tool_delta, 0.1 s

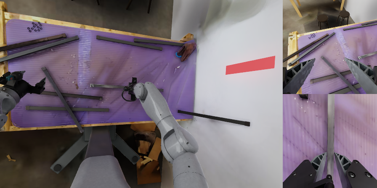R 181 926 28, -17 98 12, 6 -11 99, 20. L -286 731 68, 18 81 56, 95 -1 -30, 83. Camera 967, 28 96 -2, 96 -28 0

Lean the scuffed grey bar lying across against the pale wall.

R497501499500500500480
